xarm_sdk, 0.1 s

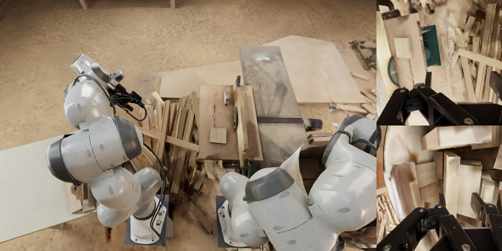R -5 -606 364, -53 4 -85, 84 -7 -53, 40. L 440 281 299, -8 -52 -85, 14 84 -53, 80. Camera -153 -11 1127, 51 3 -86, 3 -100 -2
right.set_servo_cartesian([-4.8, -605.6, 364.2, -147.9, 0.0, 85.4])
right.set_gripper_position(388)
left.set_servo_cartesian([439.8, 280.9, 298.5, -148.3, 0.5, 170.9])
left.set_gripper_position(774)

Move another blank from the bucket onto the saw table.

right.set_servo_cartesian([-8.9, -606.2, 360.2, -147.7, 0.2, 85.3])
right.set_gripper_position(384)
left.set_servo_cartesian([439.7, 281.0, 298.5, -148.4, 0.6, 171.0])
left.set_gripper_position(778)
